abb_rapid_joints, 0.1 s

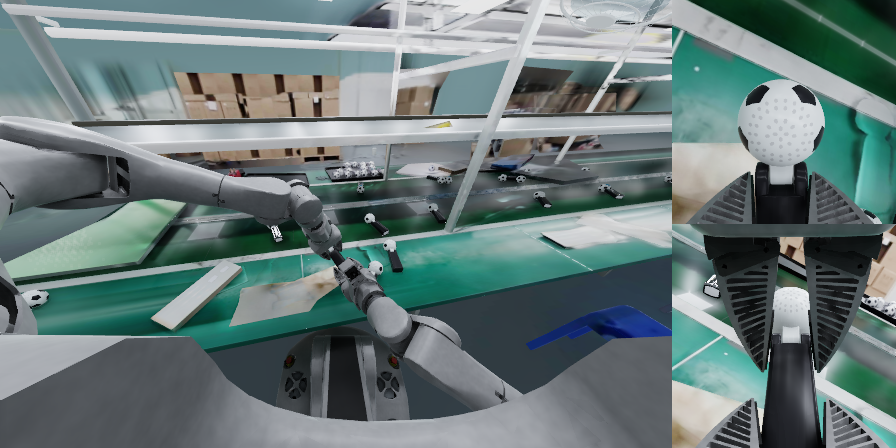R joints -95 -32 -41 -135 1 -45 -21, 252 1 102, 88 29 -36, 43 -80 41, 48. L joints -11 46 116 -123 -163 -26 49, 300 34 120, 44 -21 -87, 42 -81 41, 41. Base. Camera -234 23 600, 84 0 -55, 0 -100 0
T_ROB_R: MoveAbsJ [-95.5,-31.7,-40.8,-135.3,1.0,-45.3,-21.3], vmax, fine, tool0;
T_ROB_R: g_MoveTo 48.4;
T_ROB_L: MoveAbsJ [-11.3,45.9,115.8,-123.4,-163.0,-26.2,49.4], vmax, fine, tool0;
T_ROB_L: g_MoveTo 41.1;
Set_base [0.0,0.0,0.0];

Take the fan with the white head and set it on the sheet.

T_ROB_R: g_MoveTo 65.7;
T_ROB_L: MoveAbsJ [-11.3,45.9,115.9,-123.4,-163.0,-26.2,49.3], vmax, fine, tool0;
T_ROB_L: g_MoveTo 0.0;
Set_base [-0.1,0.0,0.0];
